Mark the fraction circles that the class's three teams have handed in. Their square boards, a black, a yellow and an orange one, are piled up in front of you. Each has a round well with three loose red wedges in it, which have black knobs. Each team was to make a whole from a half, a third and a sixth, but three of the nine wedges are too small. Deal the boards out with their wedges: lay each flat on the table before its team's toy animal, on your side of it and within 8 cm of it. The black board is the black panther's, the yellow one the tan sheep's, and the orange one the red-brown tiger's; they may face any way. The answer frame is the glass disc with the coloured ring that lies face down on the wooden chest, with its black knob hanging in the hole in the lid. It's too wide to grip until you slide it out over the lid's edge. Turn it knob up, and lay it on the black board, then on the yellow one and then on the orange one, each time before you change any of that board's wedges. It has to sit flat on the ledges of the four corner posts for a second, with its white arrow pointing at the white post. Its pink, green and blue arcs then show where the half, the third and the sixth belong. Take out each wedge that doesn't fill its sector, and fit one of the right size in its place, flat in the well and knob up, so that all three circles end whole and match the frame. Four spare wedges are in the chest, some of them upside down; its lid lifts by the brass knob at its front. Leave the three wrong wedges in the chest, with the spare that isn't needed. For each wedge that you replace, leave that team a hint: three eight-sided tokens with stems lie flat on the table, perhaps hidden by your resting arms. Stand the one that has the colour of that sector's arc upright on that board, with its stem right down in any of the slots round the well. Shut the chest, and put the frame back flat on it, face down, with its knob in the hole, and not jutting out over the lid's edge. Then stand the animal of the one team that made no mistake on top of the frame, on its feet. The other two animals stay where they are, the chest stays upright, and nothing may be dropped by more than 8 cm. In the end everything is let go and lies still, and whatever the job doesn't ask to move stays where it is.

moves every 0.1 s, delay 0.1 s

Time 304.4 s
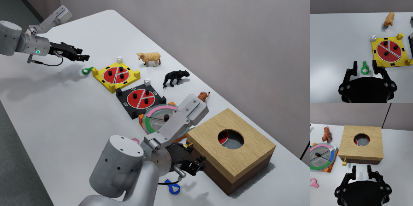C545 R524649359558561554568499427029e467613246 L440665475563557553564500423038e320623428

L499515499
L499513499
L499511499
L499511499
L499510499
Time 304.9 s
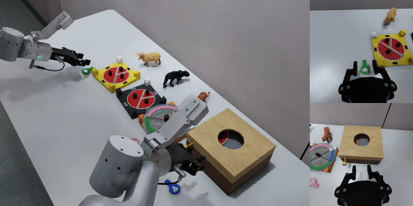C545 R524649359558561554568499427029e467613246 L440670475563557553564500423038e320624427

L499510499
L499508499
L499505499
L499503499
L499502499
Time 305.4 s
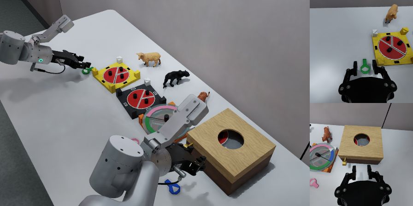C545 R524649359558561554568499427029e467613246 L440673475563557552564500423038e321625427

L499502500
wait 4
L500507499
L500511499
L500514498
L500510499
